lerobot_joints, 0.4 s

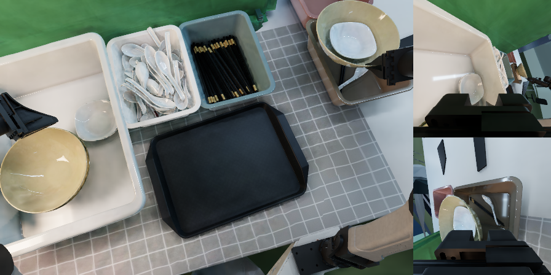R joints -35 107 92 -40 -8 62, 421 -516 165, 55 -21 -81, -83 0 -56, 4. L joints 17 126 112 -50 56 3, 482 305 155, 47 -72 -51, -22 -65 72, 16. Camera 154 -12 766, 30 -7 -95, -26 -97 -1
{"right_j1.pos": -34.6, "right_j2.pos": 106.9, "right_j3.pos": 92.3, "right_j4.pos": -40.2, "right_j5.pos": -8.0, "right_j6.pos": 62.0, "right_grip.pos": 5, "left_j1.pos": 17.2, "left_j2.pos": 126.2, "left_j3.pos": 111.9, "left_j4.pos": -50.2, "left_j5.pos": 56.2, "left_j6.pos": 3.1, "left_grip.pos": 21}

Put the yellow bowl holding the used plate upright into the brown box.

{"right_j1.pos": -36.0, "right_j2.pos": 111.7, "right_j3.pos": 94.6, "right_j4.pos": -36.5, "right_j5.pos": -7.1, "right_j6.pos": 61.5, "right_grip.pos": 0, "left_j1.pos": 17.2, "left_j2.pos": 126.2, "left_j3.pos": 111.9, "left_j4.pos": -50.2, "left_j5.pos": 56.2, "left_j6.pos": 3.1, "left_grip.pos": 23}
